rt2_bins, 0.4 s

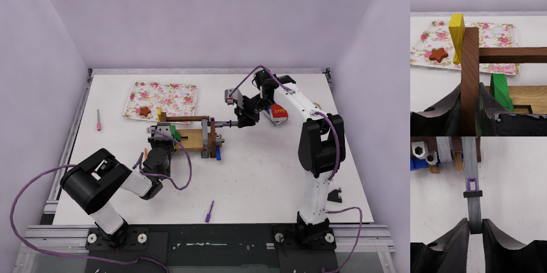R 396 -111 109, 4 64 -77, 100 -8 -1, 14. L 351 165 126, 100 4 1, 4 -100 -1, 14. Camera -189 24 952, 53 -1 -85, 0 -100 0

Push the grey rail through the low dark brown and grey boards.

0 129 128 128 127 130 142 224 128 128 128 128 128 128 255
